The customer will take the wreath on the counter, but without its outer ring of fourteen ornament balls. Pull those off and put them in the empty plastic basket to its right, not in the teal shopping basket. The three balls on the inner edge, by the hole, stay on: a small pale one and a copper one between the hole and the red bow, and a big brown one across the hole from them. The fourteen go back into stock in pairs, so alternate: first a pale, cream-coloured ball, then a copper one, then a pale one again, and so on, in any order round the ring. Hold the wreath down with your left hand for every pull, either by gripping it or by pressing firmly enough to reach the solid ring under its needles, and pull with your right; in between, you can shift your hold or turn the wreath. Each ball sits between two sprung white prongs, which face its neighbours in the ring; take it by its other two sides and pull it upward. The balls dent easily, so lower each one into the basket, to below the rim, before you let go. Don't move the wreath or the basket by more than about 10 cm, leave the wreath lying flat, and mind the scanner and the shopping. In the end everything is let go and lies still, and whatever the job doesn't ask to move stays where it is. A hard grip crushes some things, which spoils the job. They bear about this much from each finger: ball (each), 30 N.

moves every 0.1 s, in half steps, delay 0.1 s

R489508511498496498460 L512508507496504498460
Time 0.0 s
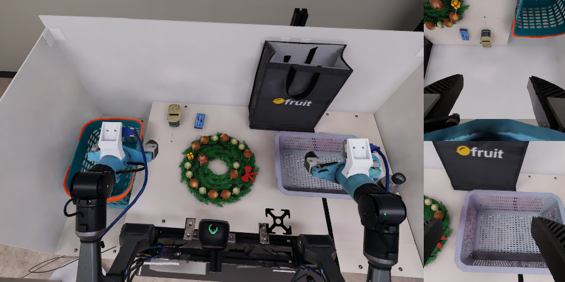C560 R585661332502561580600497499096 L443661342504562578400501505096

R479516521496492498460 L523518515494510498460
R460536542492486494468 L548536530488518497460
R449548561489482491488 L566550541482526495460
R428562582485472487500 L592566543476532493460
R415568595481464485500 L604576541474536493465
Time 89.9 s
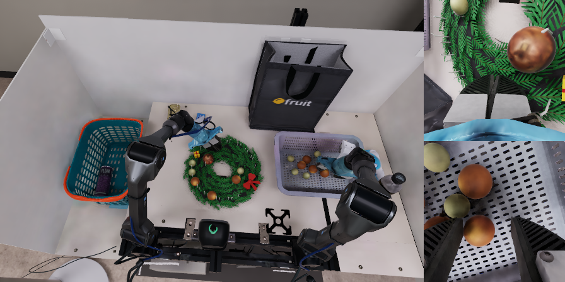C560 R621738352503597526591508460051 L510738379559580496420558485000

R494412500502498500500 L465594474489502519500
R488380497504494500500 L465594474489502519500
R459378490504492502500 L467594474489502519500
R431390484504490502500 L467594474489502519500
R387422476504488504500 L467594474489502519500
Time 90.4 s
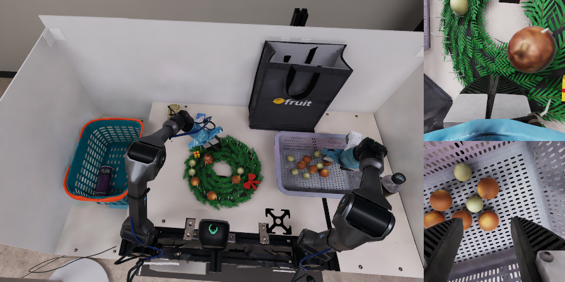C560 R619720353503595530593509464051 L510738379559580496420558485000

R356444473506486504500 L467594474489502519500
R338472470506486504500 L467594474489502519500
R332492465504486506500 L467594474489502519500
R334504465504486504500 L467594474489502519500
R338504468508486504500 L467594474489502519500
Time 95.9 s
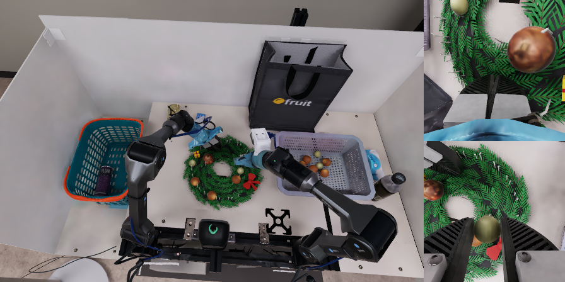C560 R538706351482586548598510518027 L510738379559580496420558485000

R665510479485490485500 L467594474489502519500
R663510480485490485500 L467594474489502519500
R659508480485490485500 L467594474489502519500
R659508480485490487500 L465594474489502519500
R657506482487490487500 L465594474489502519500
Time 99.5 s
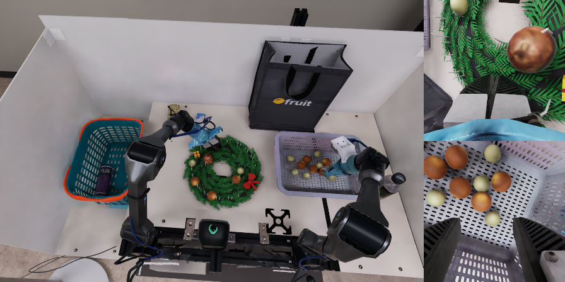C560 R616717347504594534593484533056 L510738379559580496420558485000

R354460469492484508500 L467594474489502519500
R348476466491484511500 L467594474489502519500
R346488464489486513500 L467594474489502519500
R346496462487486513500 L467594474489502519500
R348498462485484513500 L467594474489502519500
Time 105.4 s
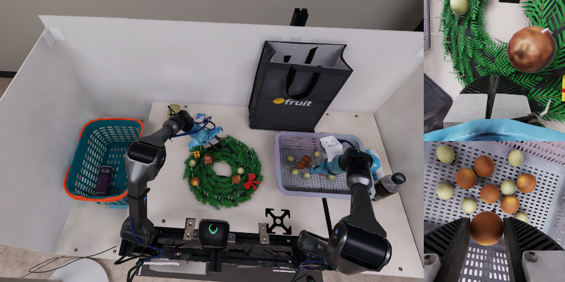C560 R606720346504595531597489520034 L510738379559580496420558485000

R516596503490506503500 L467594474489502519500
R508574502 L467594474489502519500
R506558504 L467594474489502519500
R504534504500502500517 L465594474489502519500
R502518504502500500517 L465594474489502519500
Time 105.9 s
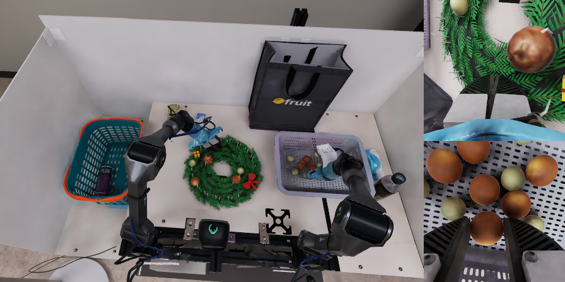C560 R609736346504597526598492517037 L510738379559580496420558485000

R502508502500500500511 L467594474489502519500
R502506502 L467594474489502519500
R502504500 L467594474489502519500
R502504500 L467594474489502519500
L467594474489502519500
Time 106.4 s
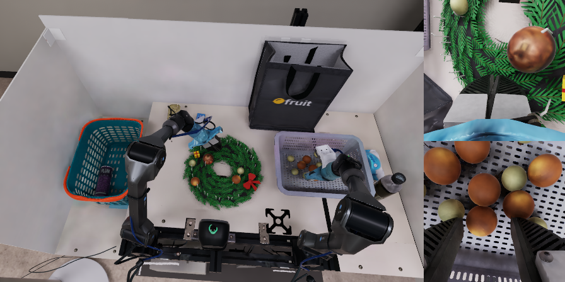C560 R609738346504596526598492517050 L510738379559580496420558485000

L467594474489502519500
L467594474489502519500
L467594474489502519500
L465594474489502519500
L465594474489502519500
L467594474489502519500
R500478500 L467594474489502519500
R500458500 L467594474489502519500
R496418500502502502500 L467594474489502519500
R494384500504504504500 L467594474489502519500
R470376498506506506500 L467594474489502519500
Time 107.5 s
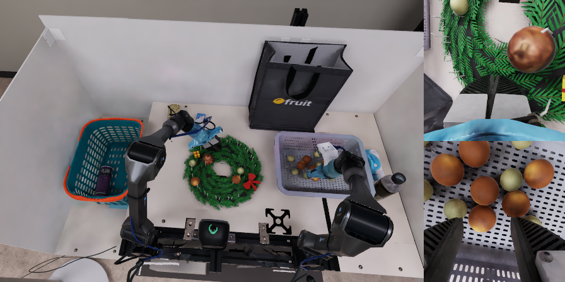C560 R608734346503597526598493517050 L510738379559580496420558485000

R446384495506508506500 L467594474489502519500
R403412491506510508500 L467594474489502519500
R371434489507512510500 L465594474489502519500
R353458488507514512500 L465594474489502519500
R349474488509516512500 L467594474489502519500
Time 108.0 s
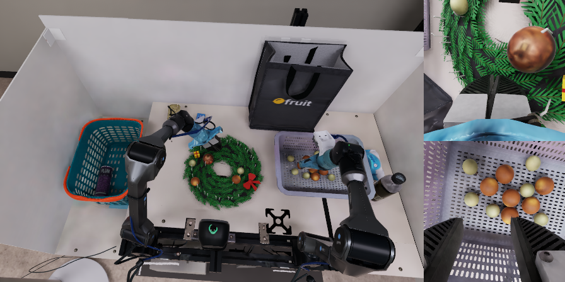C560 R595713347500595530599496513050 L510738379559580496420558485000

R347486490511516511500 L467594474489502519500
R347494488511516511500 L467594474489502519500
R349496492513518511500 L467594474489502519500
R349494494513518513500 L467594474489502519500
R348494498513518513500 L467594474489502519500
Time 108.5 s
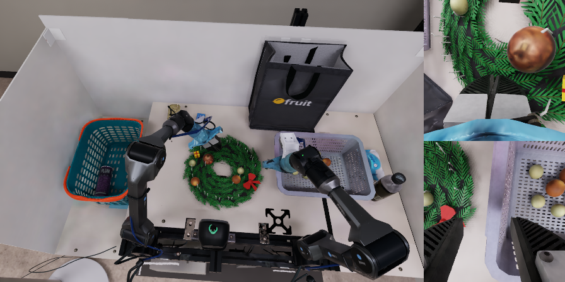C560 R559711345496593536600502504050 L510738379559580496420558485000

R344490502515518513500 L467594474489502519500
R340488504517518513500 L467594474489502519500
R340488504517518515500 L465594474489502519500
R342494506515516515500 L465594474489502519500
R342498506515516515500 L467594474489502519500
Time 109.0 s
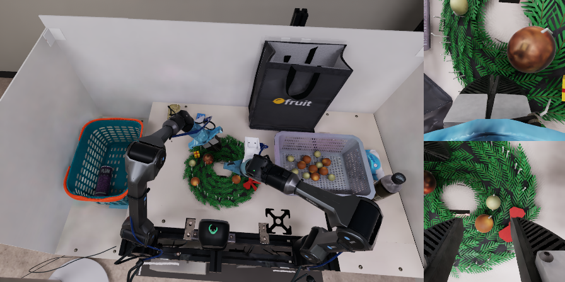C560 R526712344494590544599509494050 L510738379559580496420558485000

R344506512513516513500 L467594474489502519500
R347510514513514513500 L467594474489502519500
R357526525513514511500 L467594474487502519500
R366538533512514509500 L467594474489502519500
R396556547510512507500 L467594474489502519500
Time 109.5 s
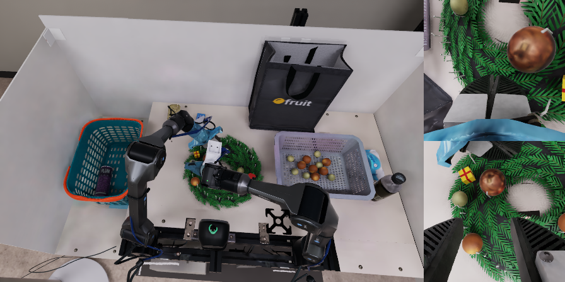C560 R496716347490586550597519488050 L510738379559580496420558485000

R423566556510510507500 L466594472487502519500
R455564556508508506500 L467594474489502519500
R471558560508506506500 L467594474489502519500
R485538551506504506500 L467594474489502519500
R490524543506502506500 L465594474489502519500
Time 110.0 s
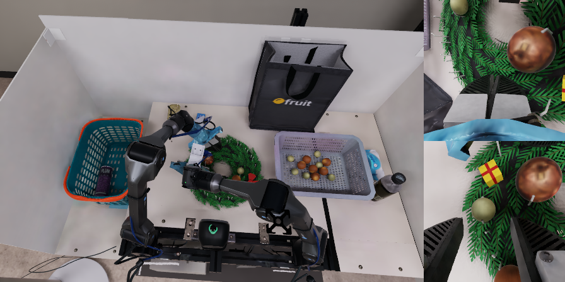C560 R481735356492584554596521483050 L510738379559580496420558485000

R491504526504502504500 L465594474489502519500
R493490516504500504500 L467594474489502519500
R497492510 L467594474489502519500
R498492506 L467594474489502519500
R498492506 L467594474489502519500
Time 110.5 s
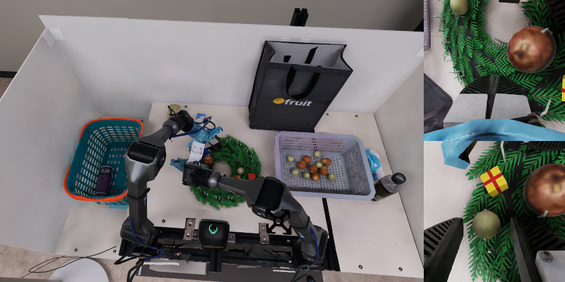C560 R480738360491583555596523482050 L510738379559580496420558485000

R498492506 L467594474489502519500
R500494506 L467594474489502519500
R498494504 L467594474489502519500
R500494502 L467594474489502519500
R500494500 L465594474489502519500
R500496500 L465594474489502519500
L467594474489502519500
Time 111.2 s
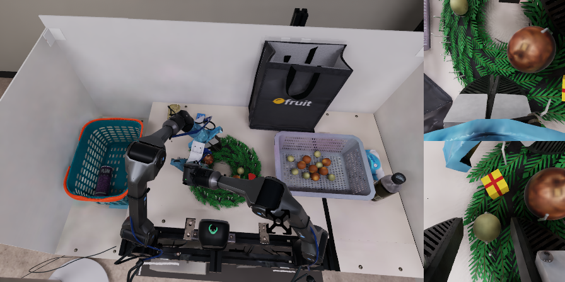C560 R480738361490583556596523483050 L510738379559580496420558485000

L467594474487502519500
L467594474489502519500
L466594472487502519500
L466594472487502519500
L467594474489502519500
R500496500500500500494 L466594472487502519500
R500496500500500500494 L466594472487502519500
R500494500500500500488 L467594474489502519500
R500494500500500500488 L466594472487502519500
R500488500500500500488 L467594474487502519500
R500484498500500500488 L467594474489502519500
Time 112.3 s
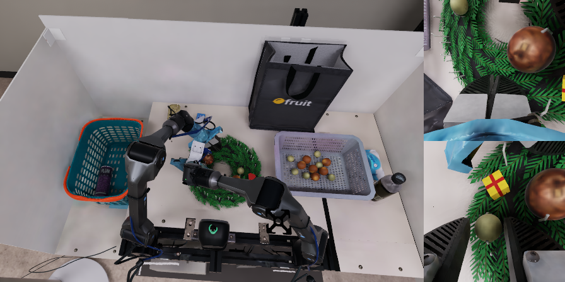C560 R479737361490582556596523483034 L510738379559580496420558485000

R500460498500500500488 L466594472487502519500
R496436498500500502488 L466594472487502519500
R495412490500498500488 L467594474489502519500
R495396480500496500494 L466594472487502519500
R501414448496494496494 L466594472487502519500
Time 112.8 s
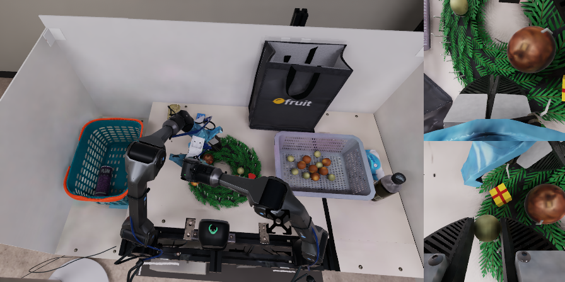C560 R479727362490582557595524482027 L510738379559580496420558485000

R508436421492494492494 L467594474489502519500
R540456416489494491504 L466594472487502519500
R568464420489492491500 L467594474487502519500
R613478440489492489500 L467594474489502519500
R642492457487492485500 L466594472487502519500
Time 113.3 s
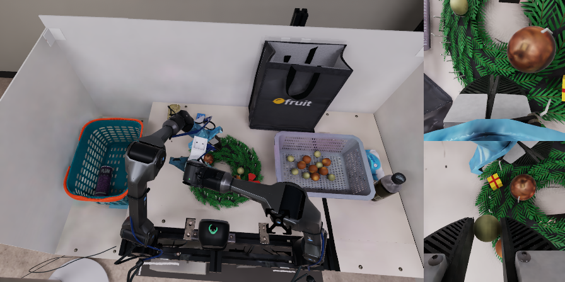C560 R483713350490583554596522485027 L510738379559580496420558485000

R659502474487490485500 L466594472487502519500
R660508488487488487500 L466594472487502519500
R658510492487488489500 L466594472487502519500
R656510492485488489500 L466594472487502519500
R656510490485486487500 L466594472487502519500
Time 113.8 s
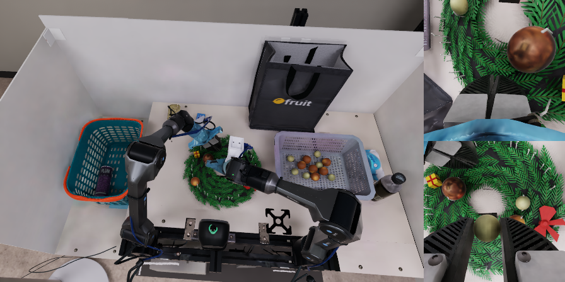C560 R519709345495588547599511489027 L510738379559580496420558485000

R656512490485486487500 L466594472487502519500
R656512490485484487500 L466596472487502519500
R654512490485484489500 L466596472487502519500
R652512490485484489500 L466594472487502519500
R650512488485484489500 L466596472487502519500
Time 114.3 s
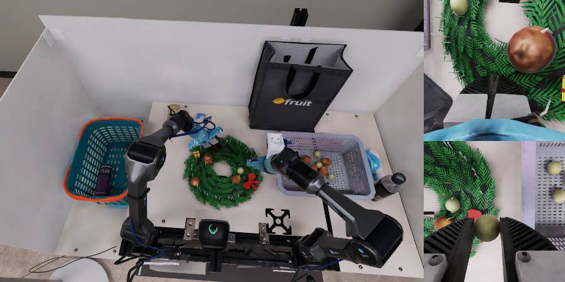C560 R550709345499592539600504495027 L510738379559580496420558485000

R649518486485484489500 L466596472487502519500
R649526484485484489500 L466596470487502519500
R633550485486486491500 L466596472487502519500
R615570486486486493500 L466594472487502519500
R578594494490488495500 L467594474489502519500
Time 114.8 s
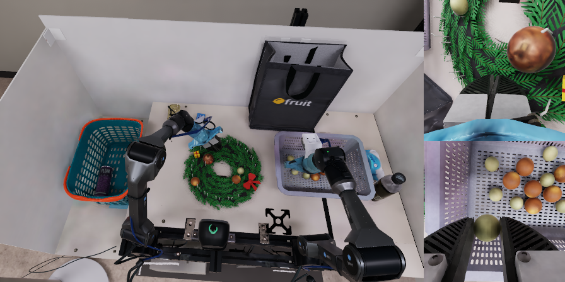C560 R585712343503595531600496502027 L510738379559580496420558485000

R550614499492488496500 L466594472487502519500
R522614503494492498500 L466594472487502519500
R506608502496494500500 L467594474489502519500
R498584502 L466594472487502519500
R496566502 L467594474487502519500
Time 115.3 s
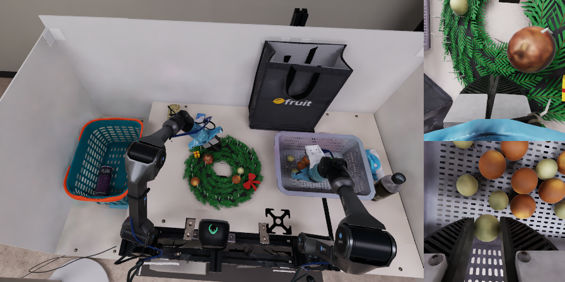C560 R594730342505596527599493509027 L510738379559580496420558485000

R496542502498500502518 L467594474489502519500
R498528500498502502518 L466594472487502519500
R496518498498502502511 L466594472487502519500
R496516494 L467594474489502519500
R496514494 L466594472487502519500
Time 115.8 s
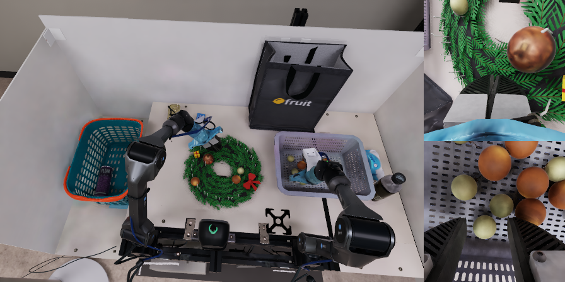C560 R594737343505596528599492509043 L510738379559580496420558485000

R496514494 L466594472487502519500
R496514494 L467594474489502519500
R496512494 L466594472487502519500
R498506496 L466594472487502519500
L467594474489502519500
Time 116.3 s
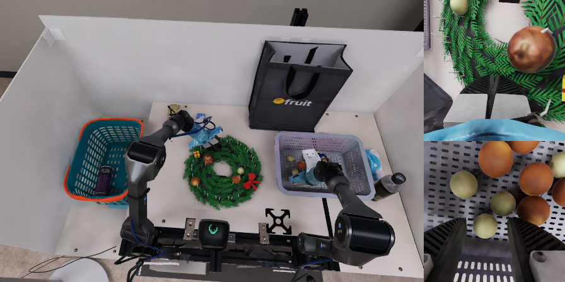C560 R594739342505596526599493509043 L510738379559580496420558485000

L466594472487502519500
L467594474489502519500
R498478500500500500513 L467594474489502519500
R498458500500500500513 L467594474487502519500
R496414500502496502507 L467594474489502519500
R492378502504494502500 L467594474489502519500
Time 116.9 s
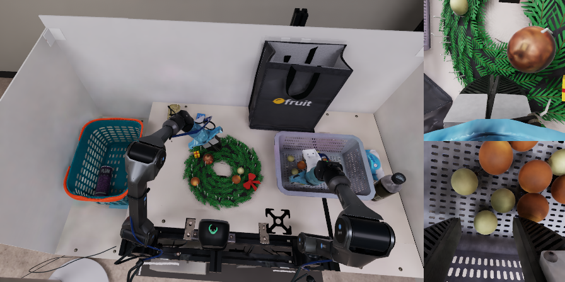C560 R594738341504597525599493509055 L510738379559580496420558485000

R466370498504490504500 L466594472487502519500
R443378491504488506500 L467594474489502519500
R403408481502486506500 L467594474489502519500
R373430477502486508500 L467594474487502519500
R353456476504486508500 L465594474489502519500
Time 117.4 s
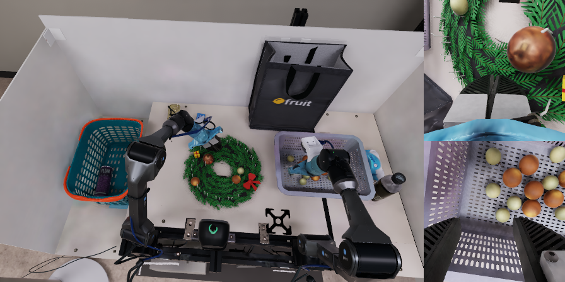C560 R582714342499596529599496517056 L510738379559580496420558485000

R351472476506486506500 L467594474489502519500
R351482478508486506500 L466594472487502519500
R349486482508486508500 L467594474487502519500
R347490486508486508500 L467594474489502519500
R341490490511484509500 L466594472487502519500
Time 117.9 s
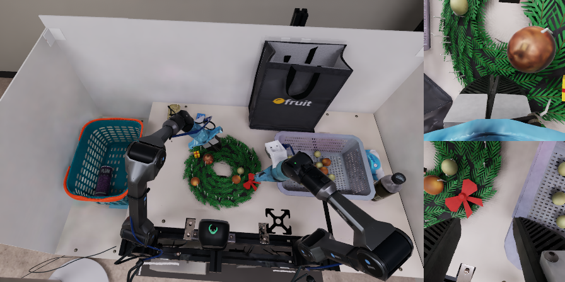C560 R550711336491595530596500530056 L510738379559580496420558485000

R339490492512484509500 L466594472487502519500
R339492492511484509500 L467594474489502519500
R337500494511484509500 L466594472487502519500
R338506498511484509500 L466594472487502519500
R340520504511484509500 L467594474489502519500
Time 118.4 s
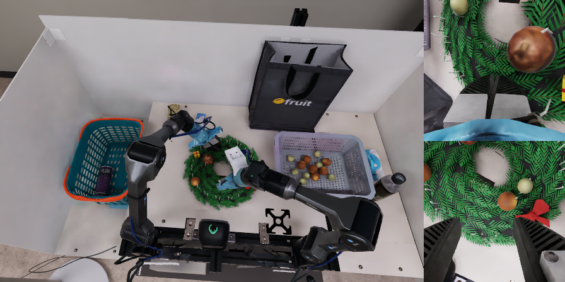C560 R520713333484593532592502540056 L510738379559580496420558485000

R342530510511486509500 L466594472487502519500
R365548521509486510500 L466594472487502519500
R385562530509488510500 L467594474489502519500
R422566536508490508500 L466594472487502519500
R446566539506494506500 L467594474487502519500
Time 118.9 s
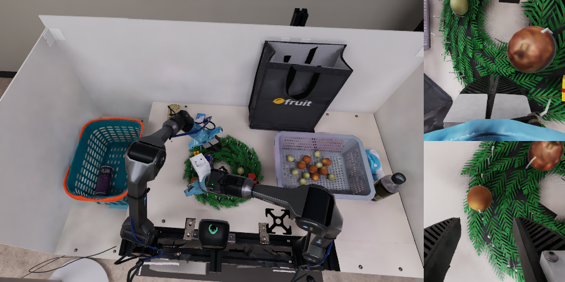C560 R490727334476591533586504550056 L510738379559580496420558485000

R464548536506496506500 L467594474489502519500
R476534533504500504500 L466594472487502519500
R485512527504500504500 L464594472487502519500
R491496518 L467594474487502519500
R493486516504500504500 L466594472487502519500
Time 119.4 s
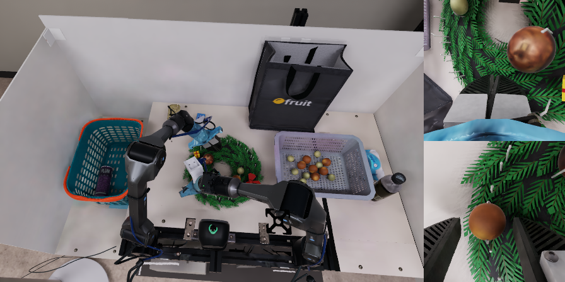C560 R484738338475591533585505552056 L510738379559580496420558485000

R493484514504500504500 L466594470487502519500
R495484514 L466596470487502519500
R495484512 L466594472487502519500
R495486510 L467594474489502519500
R496490506 L467594474489502519500
